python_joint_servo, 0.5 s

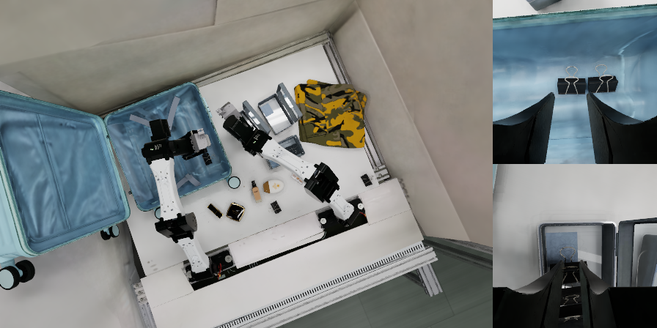R joints 33 137 116 -30 17 7, 515 -29 62, 66 9 -74, 29 -95 15, 20. L joints -8 142 142 -81 42 85, 486 154 116, 1 -68 -74, -99 7 -8, 39. Camera 278 28 1061, 7 -3 -100, -36 -93 0
right.servo_j([0.575, 2.384, 2.024, -0.527, 0.288, 0.120])
right.gripper.move(0.020)
left.servo_j([-0.136, 2.484, 2.471, -1.419, 0.734, 1.479])
left.gripper.move(0.039)

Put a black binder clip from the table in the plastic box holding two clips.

right.servo_j([0.576, 2.396, 2.025, -0.574, 0.293, 0.140])
right.gripper.move(0.005)
left.gripper.move(0.040)
